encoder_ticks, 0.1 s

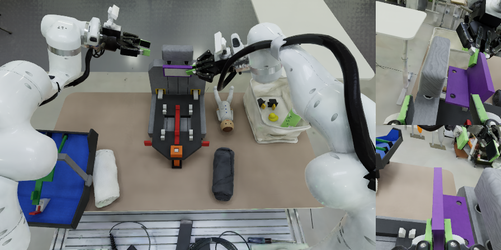R joints 22 16 -7 -95 78 114 -116, 639 -35 306, 8 94 -33, 98 -1 20, 13. L joints -4 28 2 -74 -76 100 88, 714 122 346, 5 -96 -28, -97 -11 22, 66. Camera 0 2 897, 55 -3 -83, -2 -100 3
2298,2228,1963,964,2938,3349,726,13,2001,2365,2068,1202,1187,3182,3045,66

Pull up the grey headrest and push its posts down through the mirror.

2298,2227,1963,964,2937,3348,727,0,2011,2410,2061,1259,1188,3153,3098,66
